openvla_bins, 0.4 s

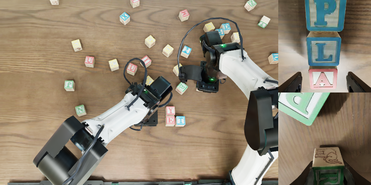R 226 -25 934, -2 32 95, 16 -93 32, 28. L 5 93 880, -1 30 95, 100 -1 2, 51. Camera 900, 3 -32 -95

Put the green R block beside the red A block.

105 123 104 135 124 126 35 103 108 108 135 138 150 127
